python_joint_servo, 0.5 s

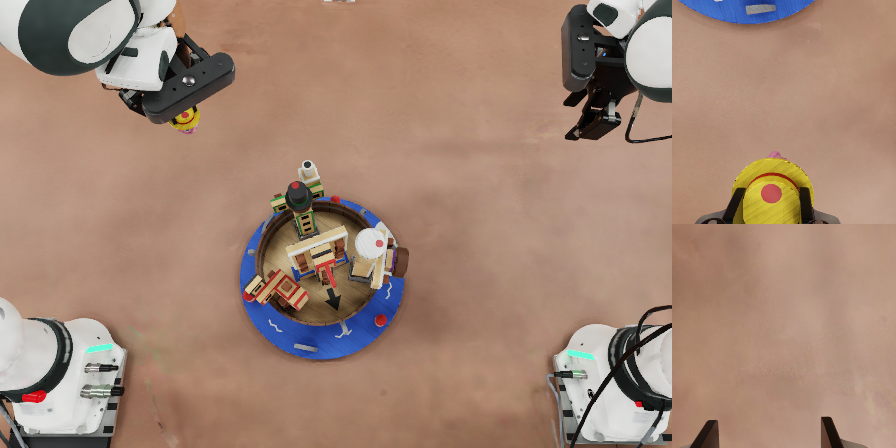R joints 3 -24 14 -144 7 120 -69, 390 -396 272, 0 0 -100, 99 -15 0, 65. L joints 12 -21 -48 -128 -7 111 107, 372 256 316, 4 16 -99, -67 74 9, 35. Camera 0 1 849, 32 1 -95, 1 -100 0
right.servo_j([0.050, -0.416, 0.249, -2.512, 0.122, 2.098, -1.203])
right.gripper.move(0.065)
left.servo_j([0.205, -0.365, -0.846, -2.239, -0.116, 1.943, 1.866])
left.gripper.move(0.035)

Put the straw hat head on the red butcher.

right.gripper.move(0.066)
left.servo_j([-0.237, -0.678, -0.678, -2.455, -0.307, 1.882, 2.398])
left.gripper.move(0.000)
